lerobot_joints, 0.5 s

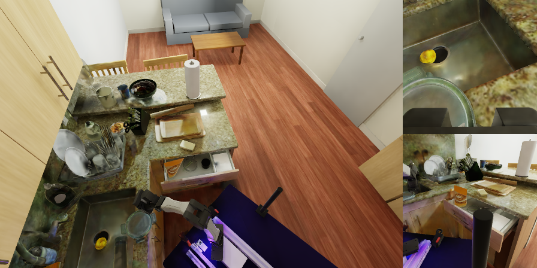R joints -19 110 75 -8 -17 -4, 477 -116 183, 76 5 -65, -7 -98 -16, 14. Camera 81 210 1426, 6 -62 -78, -100 -9 0
{"j1.pos": -19.3, "j2.pos": 109.7, "j3.pos": 75.2, "j4.pos": -8.2, "j5.pos": -17.4, "j6.pos": -3.6, "grip.pos": 19}

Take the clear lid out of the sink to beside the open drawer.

{"j1.pos": -19.3, "j2.pos": 110.6, "j3.pos": 73.6, "j4.pos": -6.4, "j5.pos": -17.3, "j6.pos": -3.6, "grip.pos": 0}
